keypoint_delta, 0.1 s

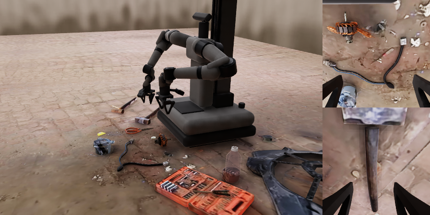R -101 747 2165, 2 100 6, -90 -1 43, 52. L 20 604 1623, 2 100 0, 35 -1 -94, 89. Camera 882, 0 34 94, 100 0 0

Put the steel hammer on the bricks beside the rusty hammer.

R510549509504499499494499500 L500500500498500504502500496
